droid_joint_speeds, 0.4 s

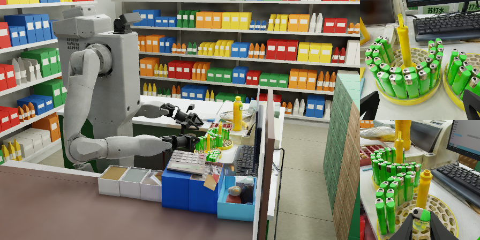R joints -11 -38 51 105 -24 0 7, 490 47 112, 55 82 -14, 83 -54 13, 18. L joints -31 4 2 -126 4 26 -1, 445 238 119, 93 -1 -36, -2 -100 -2, 89. Camera 1004 -1660 877, -32 88 -34, 94 34 0

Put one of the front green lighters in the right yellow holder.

[0.00, 0.02, 0.03, -0.03, 0.02, -0.01, 0.00, 0.94, 0.00, 0.00, 0.00, 0.00, 0.00, 0.00, 0.00, 0.01]
